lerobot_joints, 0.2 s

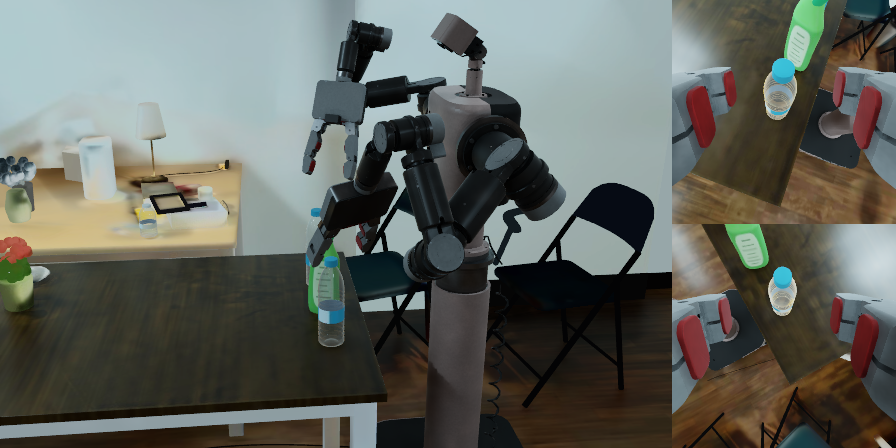R joints -13 70 -128 124 90 -117 -147, 339 -227 314, 21 35 -91, 87 -50 0, 106. L joints -138 -62 107 -127 -85 110 -4, 359 219 257, 14 -61 -78, -94 -32 8, 106. Camera 532 1773 896, -10 -93 -34, -99 11 0
{"right_j1.pos": -12.6, "right_j2.pos": 69.5, "right_j3.pos": -127.8, "right_j4.pos": 124.0, "right_j5.pos": 90.3, "right_j6.pos": -117.0, "right_j7.pos": -147.4, "right_grip.pos": 100, "left_j1.pos": -137.7, "left_j2.pos": -61.7, "left_j3.pos": 107.0, "left_j4.pos": -127.0, "left_j5.pos": -85.3, "left_j6.pos": 109.7, "left_j7.pos": -3.9, "left_grip.pos": 100}

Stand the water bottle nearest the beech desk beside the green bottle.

{"done": true}
